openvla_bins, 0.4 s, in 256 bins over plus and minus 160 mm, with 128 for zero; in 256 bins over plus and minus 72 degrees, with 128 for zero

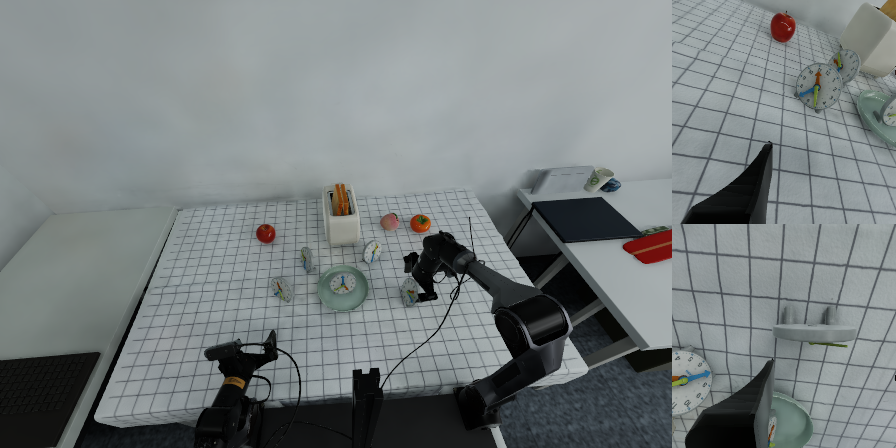R 247 192 847, -7 64 77, 18 77 -62, 99. L -221 318 740, 7 -35 93, 94 -30 -18, 100. Camera 874, -2 -67 -74

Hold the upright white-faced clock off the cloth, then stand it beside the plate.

127 128 129 129 128 128 255 128 128 128 128 128 128 255
